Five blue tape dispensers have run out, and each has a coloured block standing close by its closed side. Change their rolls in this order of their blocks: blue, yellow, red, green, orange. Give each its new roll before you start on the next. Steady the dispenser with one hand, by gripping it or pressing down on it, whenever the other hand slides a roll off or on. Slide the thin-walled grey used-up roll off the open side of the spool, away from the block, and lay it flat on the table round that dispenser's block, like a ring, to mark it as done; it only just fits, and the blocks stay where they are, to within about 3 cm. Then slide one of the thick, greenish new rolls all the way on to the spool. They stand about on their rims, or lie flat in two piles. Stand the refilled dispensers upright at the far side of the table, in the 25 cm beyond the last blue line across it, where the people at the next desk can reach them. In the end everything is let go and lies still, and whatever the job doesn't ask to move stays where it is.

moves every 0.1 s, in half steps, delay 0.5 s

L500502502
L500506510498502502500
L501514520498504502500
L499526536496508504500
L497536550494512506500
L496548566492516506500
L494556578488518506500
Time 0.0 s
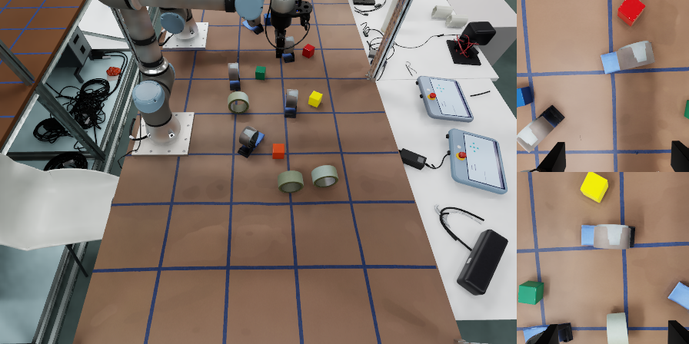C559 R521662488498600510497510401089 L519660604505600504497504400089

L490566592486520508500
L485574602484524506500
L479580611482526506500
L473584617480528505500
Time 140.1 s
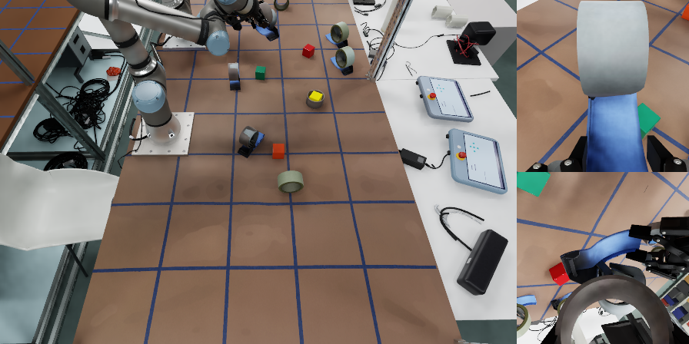C559 R509660547540563566450454574081 L505691578540572443421496439054

hold
hold
hold
hold
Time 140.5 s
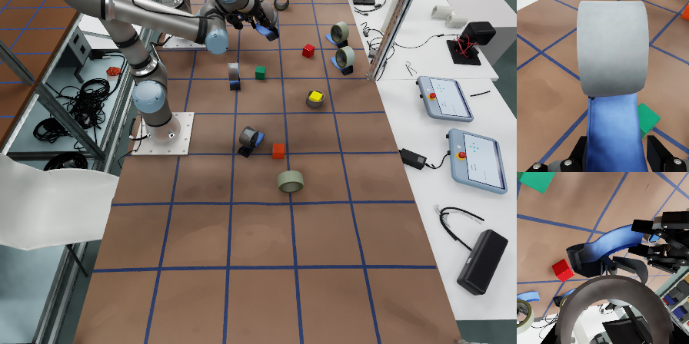C559 R510658545540563566450454574081 L505691578540572443421496439054

hold
hold
R502502502500500502490
R512502508502502508490
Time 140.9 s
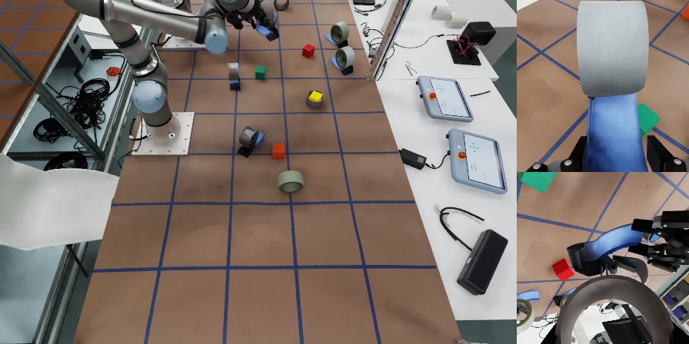C559 R510657545540563566450454574081 L505691578540572443421496439054

R530502513506506516490
R551504523509512528490
R571506532513518538490
R591512544515524550490
R609520553518530560490
R624532563520536567490
R636544570520540577490
R644560580520546583490
R650574586518548590490
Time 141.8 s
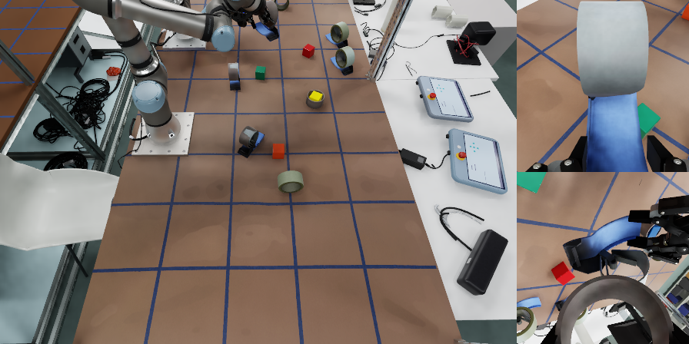C559 R515658547537565567458447574081 L505691578540572443421496439054

R651592592517552594490
R649608596513554596490
R641624598511556598490
R631638601507558600490
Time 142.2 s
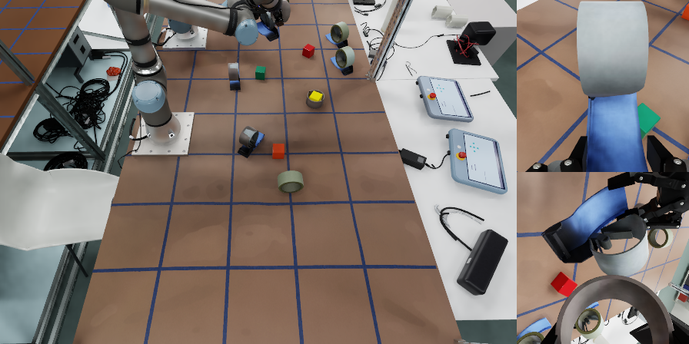C559 R530661554528568568485434573081 L505691578540572443421496439054

R619650601503558598490
R605658597501558596490
R589664594496556592490
R574664588494552588490
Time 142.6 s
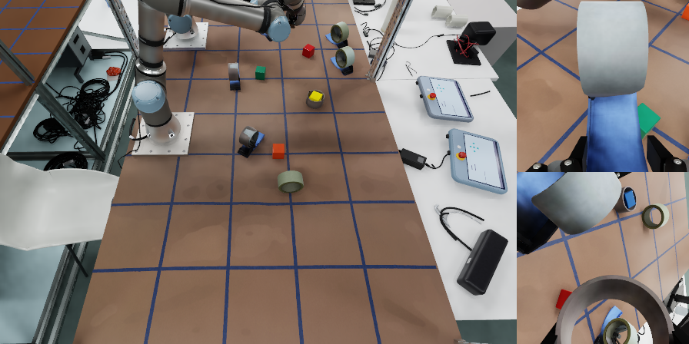C559 R548671565516571568526430567081 L505691578540572443421496439054

R558660580492548580490
R546650573492544574490
R534638563490540564490
R523620553492534556490
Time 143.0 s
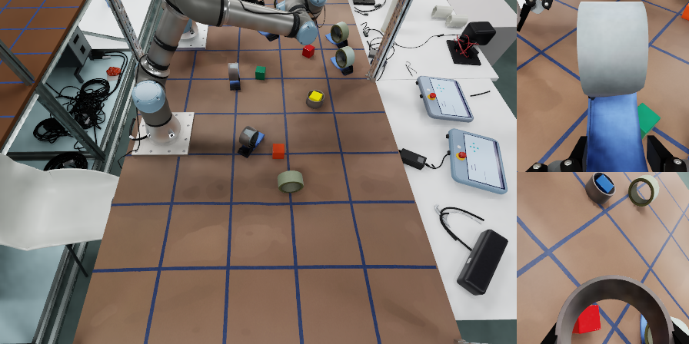C559 R564690578501574568570452552081 L505691578540572443421496439054

R515598542491528544490
R509572530493520532490
R504548518497512520490
R500528510498506512490
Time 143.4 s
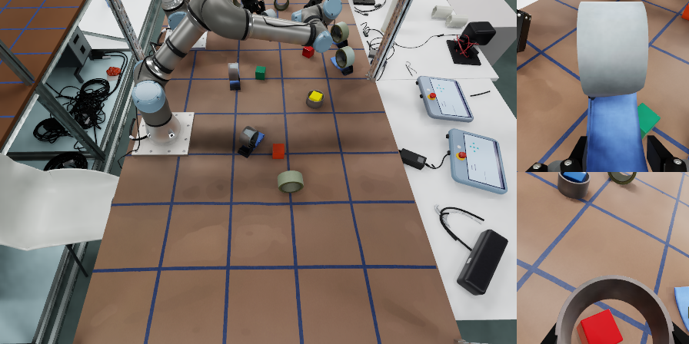C559 R571706586491574566589477539081 L505691578540572443421496439054

R500516506498504506490
R500508504
R500506502
R500504502
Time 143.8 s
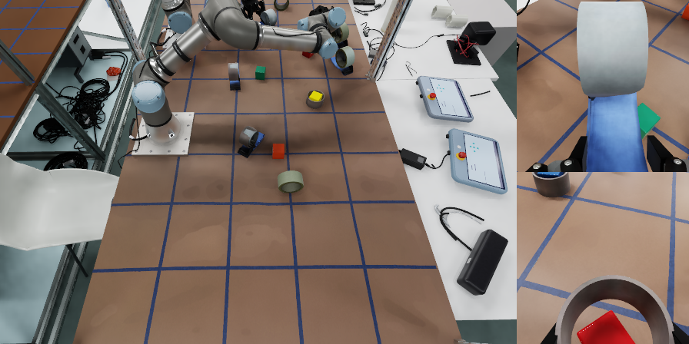C559 R573719592484574565596496528081 L505691578540572443421496439054

hold
hold
hold
hold
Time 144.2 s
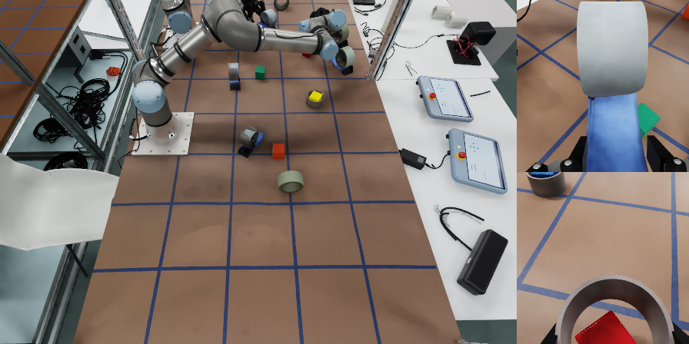C559 R573721592483574565597500526081 L505691578540572443421496439054

hold
hold
R496508498
R492516496
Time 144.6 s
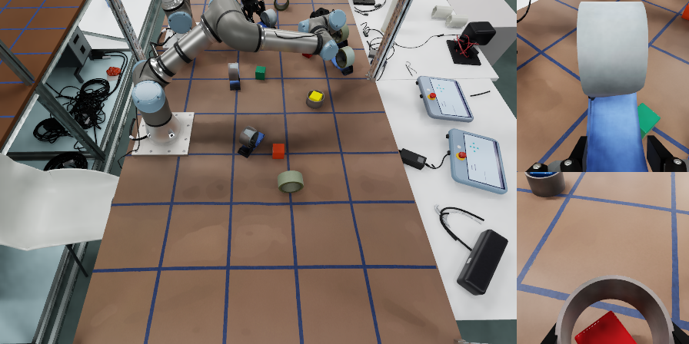C559 R573721593483574565597500525081 L505691578540572443421496439054

R492518496
R494518496
R496520498
R500524498
R500530498
R500538498
R500544498
R500544498
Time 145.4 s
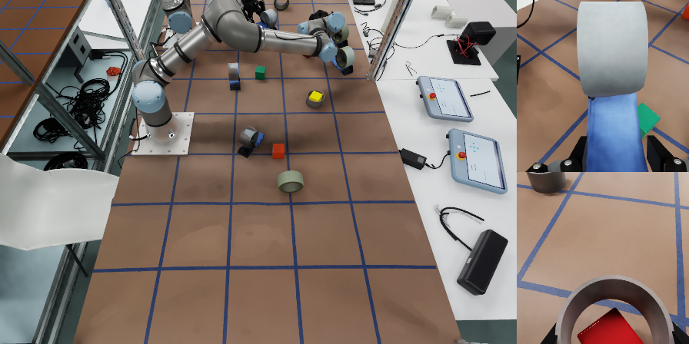C559 R572724592483574565597501525081 L505691578540572443421496439054

R500544498
R502544498
R502540498
R502536498
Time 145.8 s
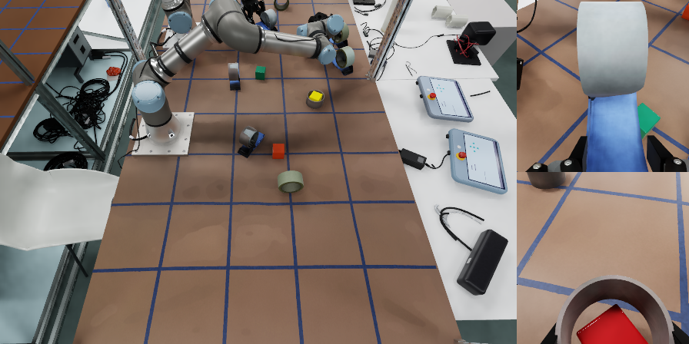C559 R572727592483574565597500525081 L505691578540572443421496439054

R502530498
R500524498
R500516498498500500514
R500512498498500500508
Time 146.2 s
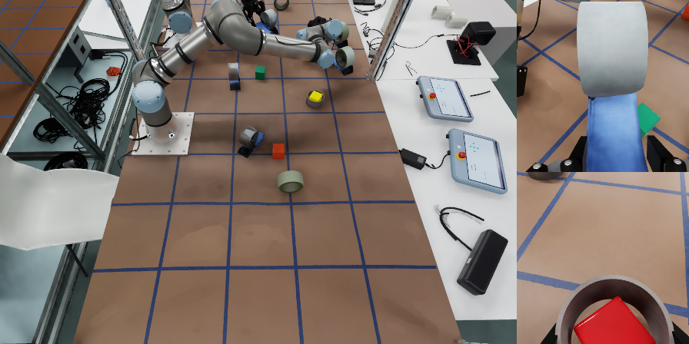C559 R572732592483574565597500525081 L505691578540572443421496439054

R500508498500500500508
R500504500500500500508
R500502500500500500508
hold
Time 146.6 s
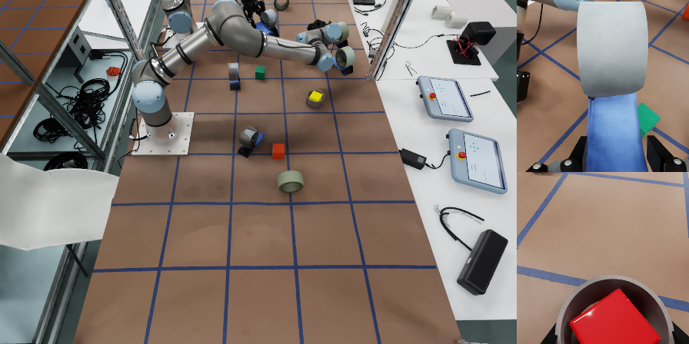C559 R572736592483574565597500525081 L505691578540572443421496439054

R500490500
R500478500
R500468500
R502456500
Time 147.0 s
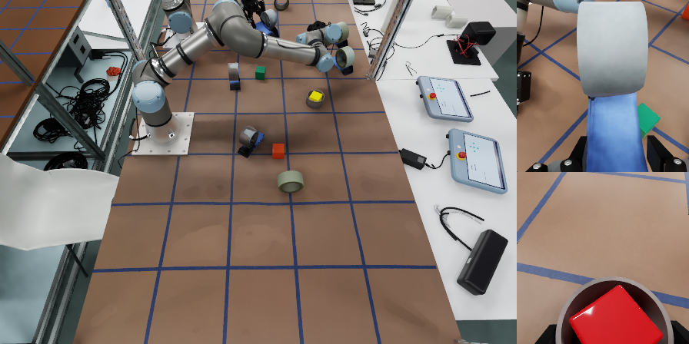C559 R572737592483574564597500525089 L505691578540572443421496439054

R502450500
R502448500
R502448500
R502446500
R502458500
R500468500
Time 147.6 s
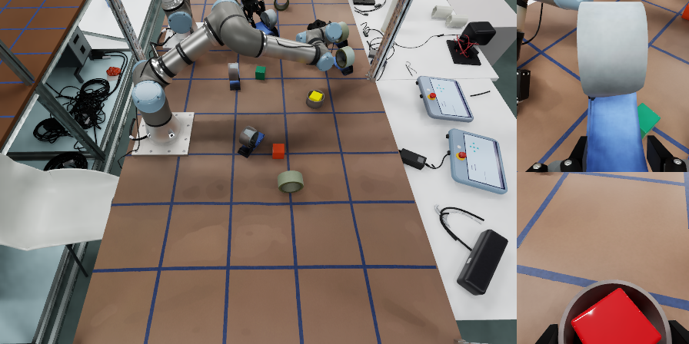C559 R572735592483574564597501525088 L505691578540572443421496439054

R500478500
R500486500
R500490500
R500492500
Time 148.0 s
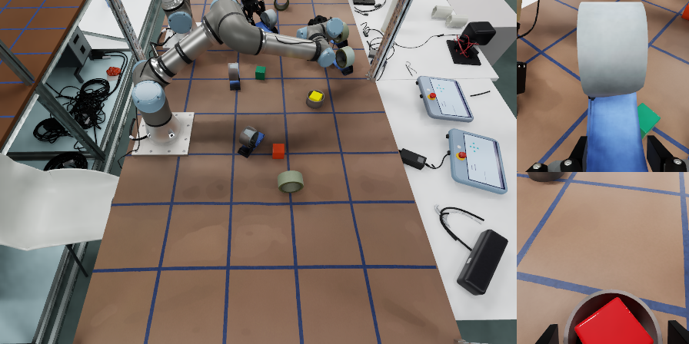C559 R572729592483574564597501525088 L505691578540572443421496439054

R500492500
R500494500
hold
hold
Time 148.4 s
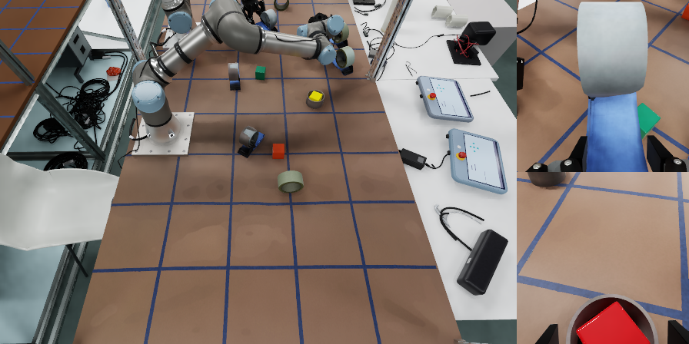C559 R572727592483574564597501525088 L505691578540572443421496439054

hold
hold
hold
R511502478498504500500
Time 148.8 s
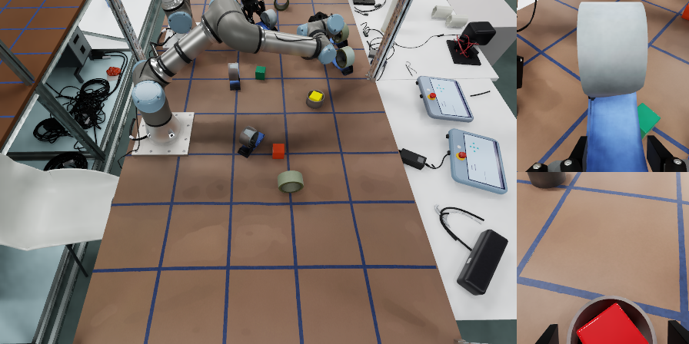C559 R572726592483574564597500525088 L505691578540572443421496439054

R542500413490518504500
R579494310478538509500
R616488183466564517500
R598488215470556515500
R572490280476544511500
R568486202470558515500
R548490269476546513500
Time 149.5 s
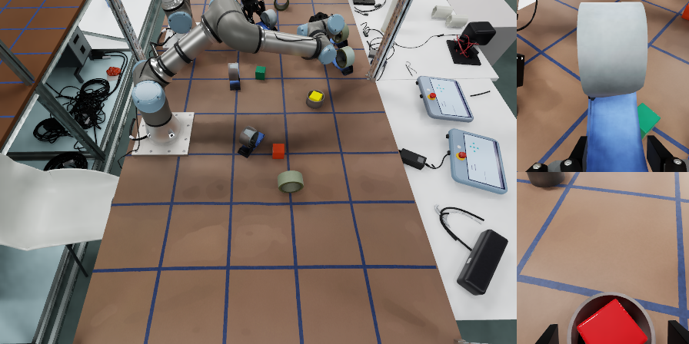C559 R574726589484575564597501523088 L505691578540572443421496439054

R546482135465572521500
R530484203472560517500
R518488269478546513500
R493482170470568519500
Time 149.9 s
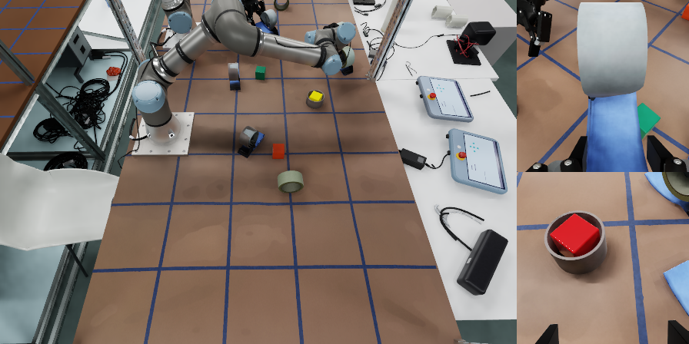C559 R586724557493582557600508501088 L505691578540572443421496439054

R489486240476554515500
R488488288482544512500
R453480183472566519500
R457484247478554517500
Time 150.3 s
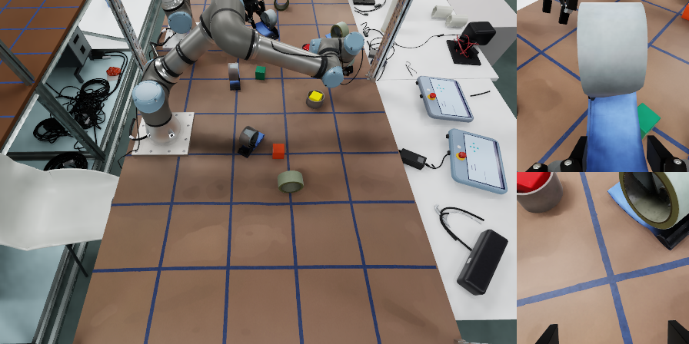C559 R592723522500588548596513475088 L505691578540572443421496439054

R460486293482544512500
R412478200473568521500
R424482262478554517500
R435486308482544512500
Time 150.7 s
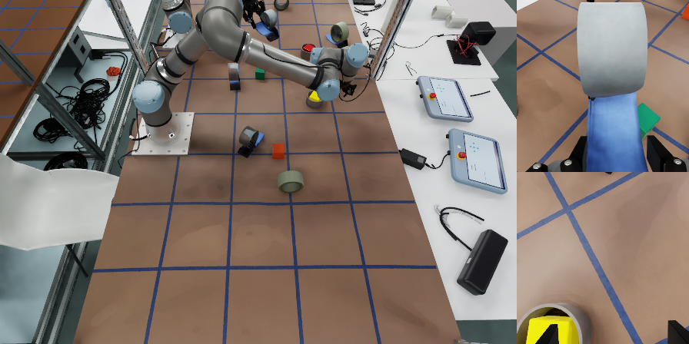C559 R591721491504592538587516454088 L505691578540572443421496439054

R383476231474564519500
R402482289480552517500
R338472206471576523500
R366478270478560519500
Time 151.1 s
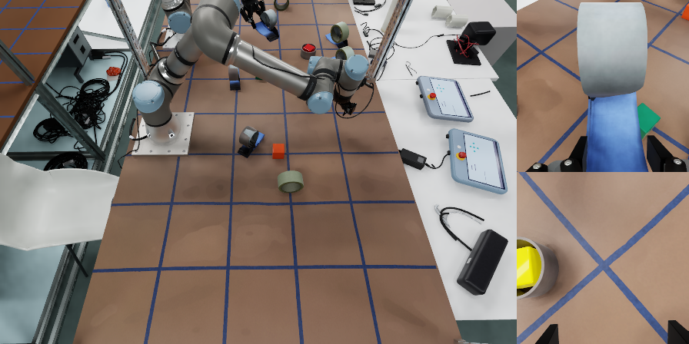C559 R585719461505596529573516434088 L505691578540572443421496439054

R393484329482546514500
R353478302480556517500
R318474285477566521500
R343478318480556517500
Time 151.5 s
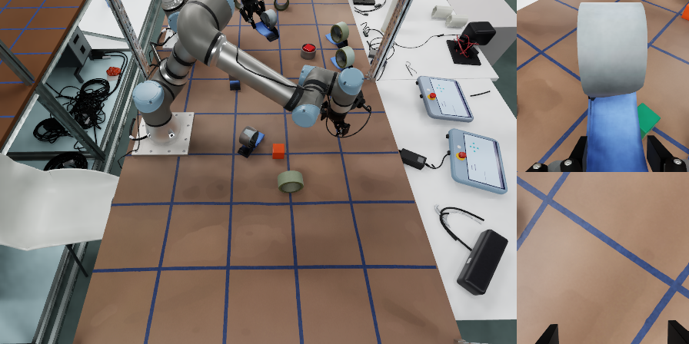C559 R574716432504598519555514417088 L505691578540572443421496439054

R335478326480556519500
R366482370484544514500
R404488409488530510500
R438492444492520506500
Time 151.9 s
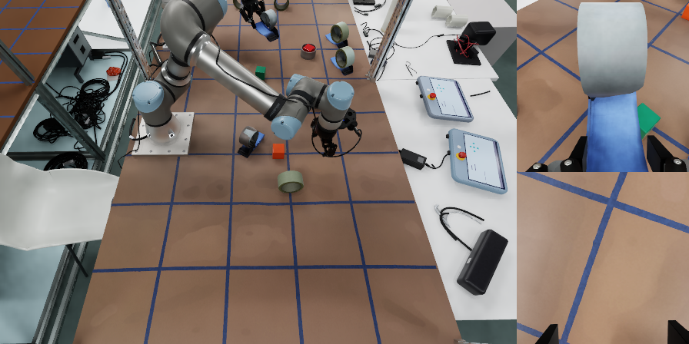C559 R558714407500600509532509406088 L505691578540572443421496439054

R465496469496510504500
R482498484498506502500
R492500492
R496500496
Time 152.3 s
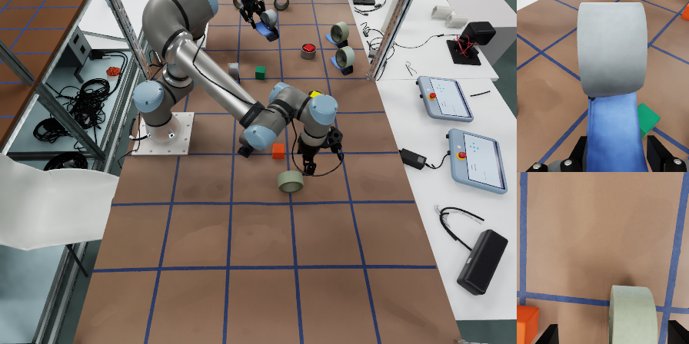C559 R539711386494600502510502400088 L505691578540572443421496439054

hold
hold
hold
hold
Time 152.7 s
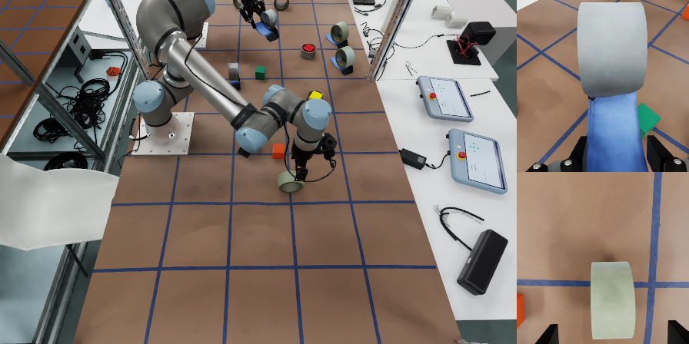C559 R534710381492600500503500400088 L505691578540572443421496439054

hold
R500512500
R498522500
R498534498
R496542498
R496542498
R496540498
R496536500
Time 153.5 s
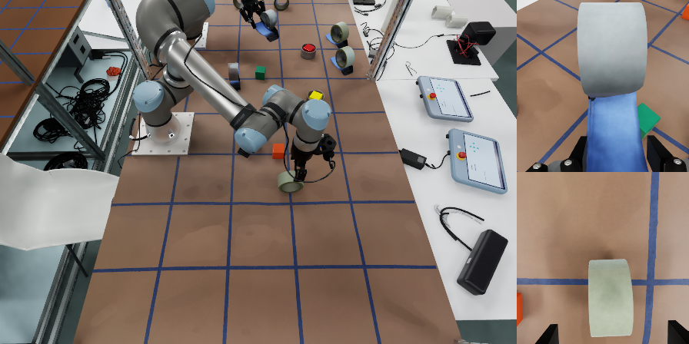C559 R533710380492600500503500400088 L505691578540572443421496439054

R496534500
R498532500
R498528500
R498524500
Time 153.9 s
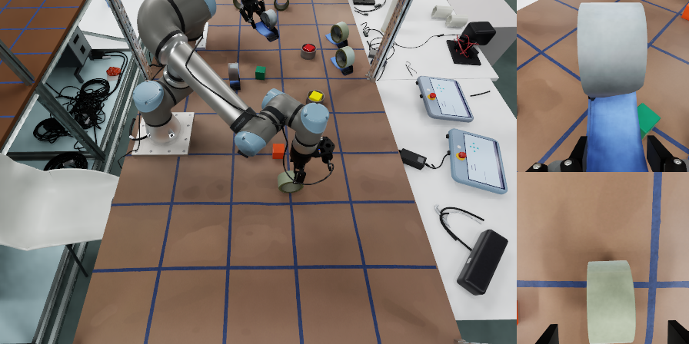C559 R533714380492600500503500400088 L505691578540572443421496439054

R498520500
R498514500500498500460
R500512500500498500460
R500508500500498500460
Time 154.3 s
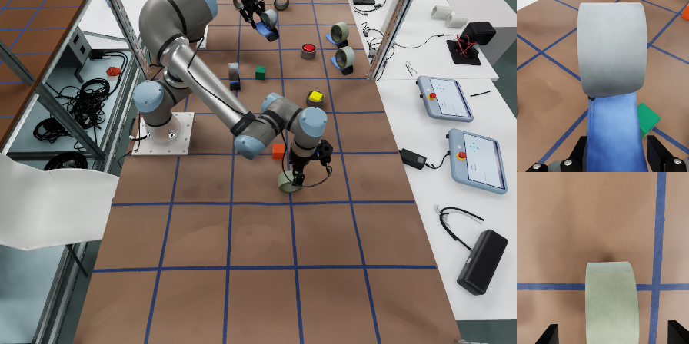C559 R533718380492600500503500400088 L505691578540572443421496439054

R500508500
R500508500500498500460
R500506500500500500460
R500506500500500500460
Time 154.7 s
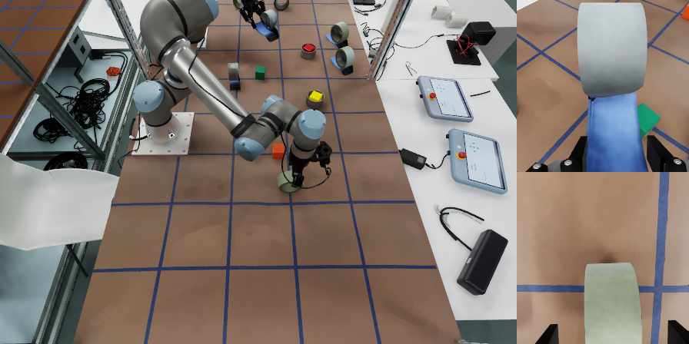C559 R532720380492600500503500400088 L505691578540572443421496439054

R500504500500500500460
R500494500500500500460
R500486500500500500460
R498476500
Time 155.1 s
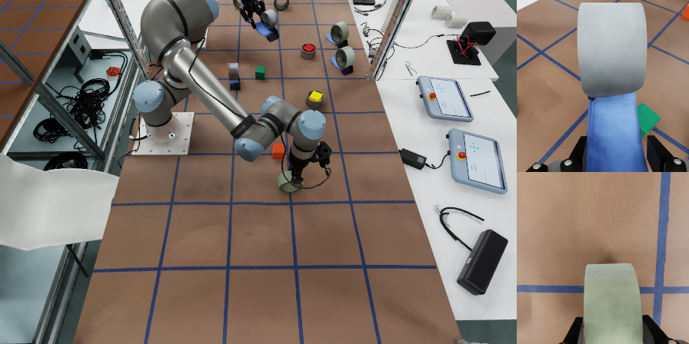C559 R532721380492600500503500400050 L505691578540572443421496439054

R500468500
R500460498
R500460498
R500468500
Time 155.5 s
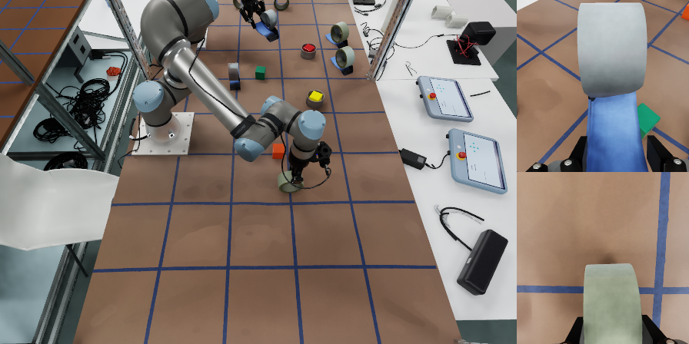C559 R532721380492600500503500400049 L505691578540572443421496439054

R502478500
R502486500
R502492500
R502494500
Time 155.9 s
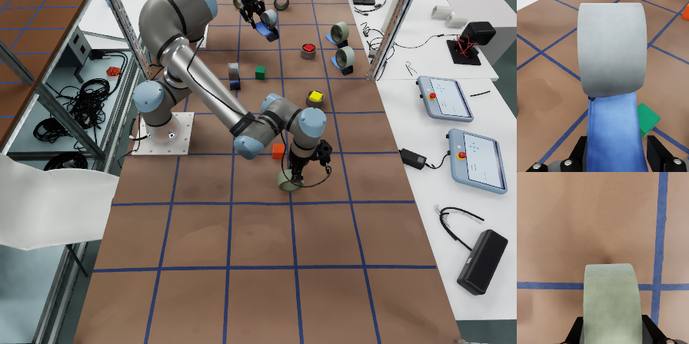C559 R532718380492600500503500400049 L505691578540572443421496439054

R502496500
hold
hold
hold
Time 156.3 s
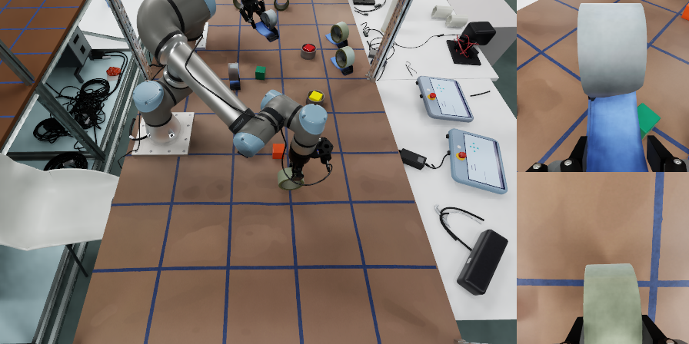C559 R532715380492600500503500400049 L505691578540572443421496439054

hold
hold
R502500504
R508498516502502500490
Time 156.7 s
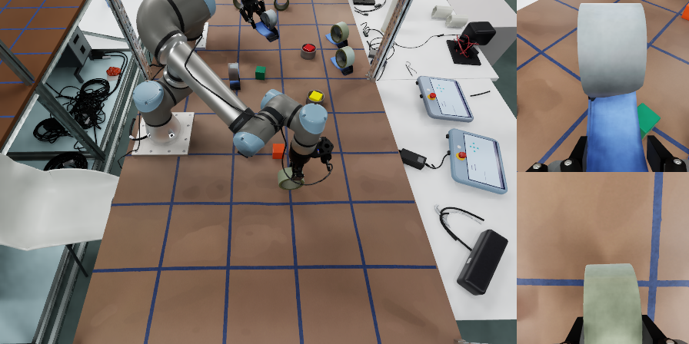C559 R532714380492600500503500400049 L505691578540572443421496439054

R517492536502506500490
R528486561504510498490
R538480589504514498490
R549474617506518498490
R556468645506522498490
R561462672508526498490
R559456696510530500490
R556450721510534500490
R548444741512538502490
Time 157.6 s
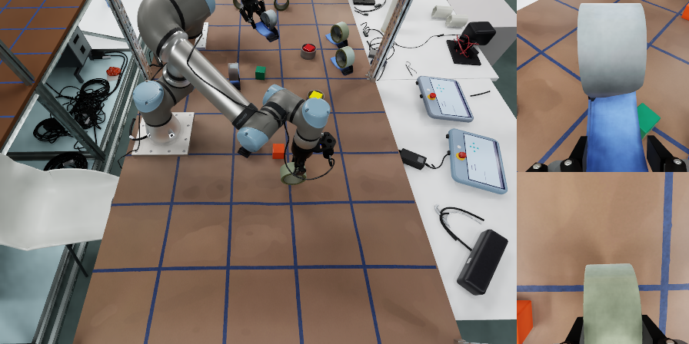C559 R535713386492600501500501400049 L505691578540572443421496439054

R539438759512540504490
R525452703510530504490
R516448714510532506490
R504446726510534508490
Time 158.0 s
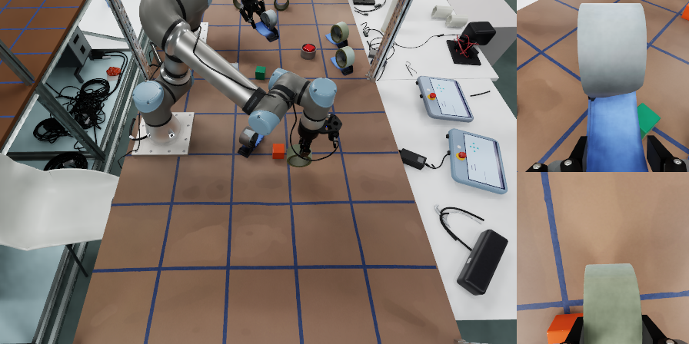C559 R542708406493600504490504401049 L505691578540572443421496439054

R493438754512538510490
R489450704510530508490
R476446719510532510490
R462442727510534514490
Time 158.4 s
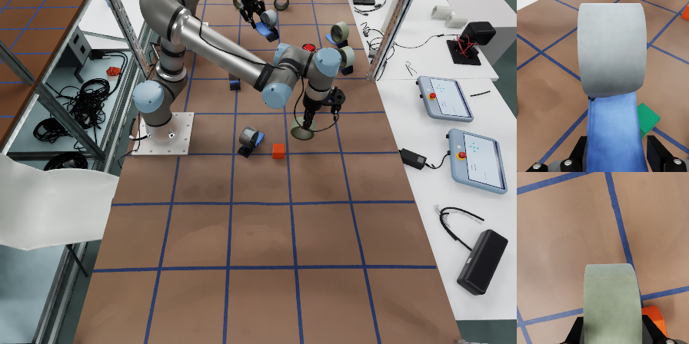C559 R548701437494599510473508404049 L505691578540572443421496439054

R445434750510538516490
R451446701508530514490
R438442708506530516490
R424440710506532518490
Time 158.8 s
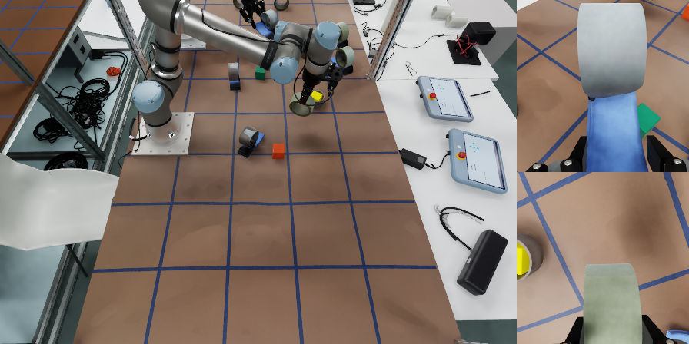C559 R548694464492598516460511409049 L505691578540572443421496439054

R406434723505534522490
R390430731505536524490
R411446676505528520490
R405446669503528520490
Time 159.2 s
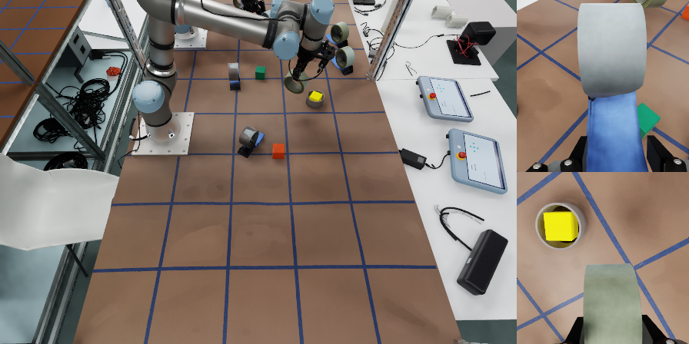C559 R542687490489597521447512416049 L505691578540572443421496439054

R398446659503526520490
R390444661501526520490
R384444657501526522490
R386448643499524520490
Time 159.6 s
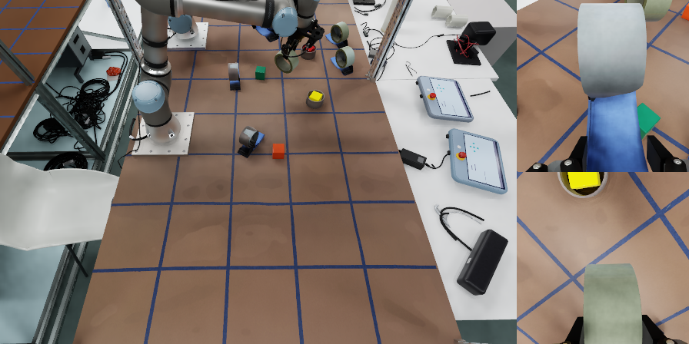C559 R533681513485596524436509423049 L505691578540572443421496439054

R391452625499522520490
R405460605498520516490
R422468582498516514490
R444476558498512510490
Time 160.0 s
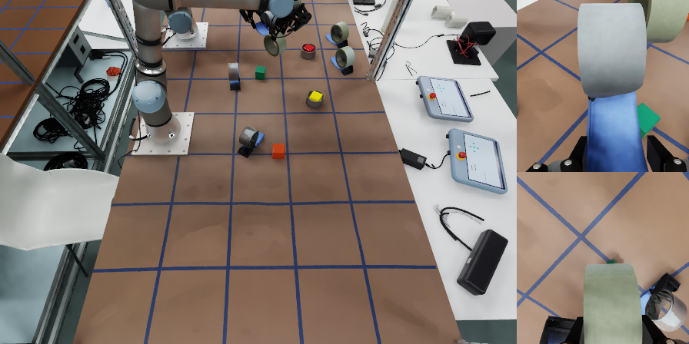C559 R521674533480594527428504431049 L505691578540572443421496439054

R463484537498508506490
R479492521
R488496510
R494498504
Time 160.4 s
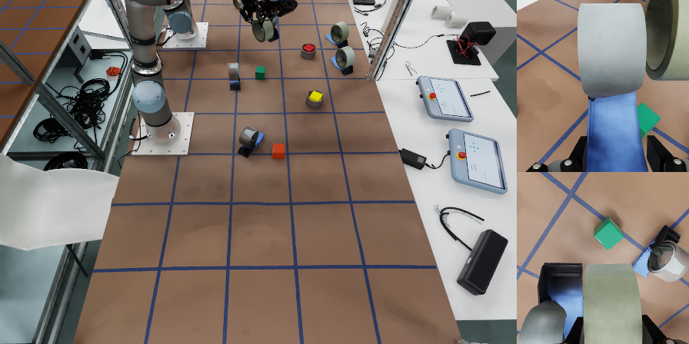C559 R508668549475592528421498438049 L505691578540572443421496439054

hold
hold
hold
hold
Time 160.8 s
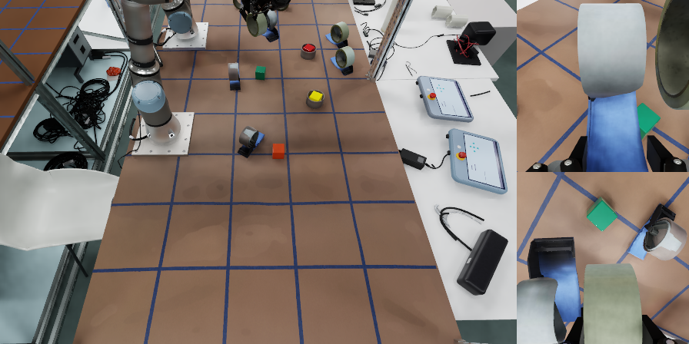C559 R503666554473592529419495441049 L505691578540572443421496439054

R508506504504498504490
R518510506508498504490
R520510507508498504490
R522510507506500504490
R524508511
R526506515
R530504517
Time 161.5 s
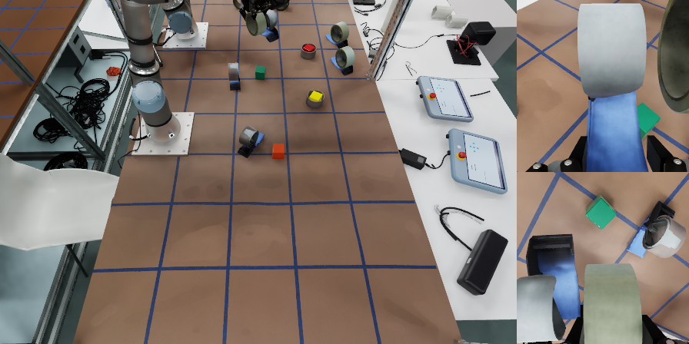C559 R503666555472592529419494442049 L505691578540572443421496439054

R533504521
R535502523
R535502523
R535502523
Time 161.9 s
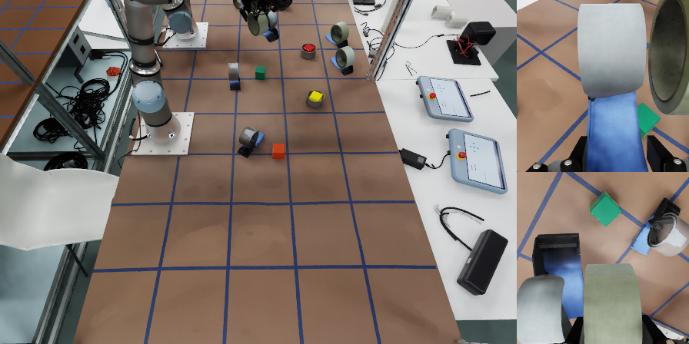C559 R505667556471590532419495441049 L505691578540572443421496439054

R535504523
R535504525
R535504525
R533504523
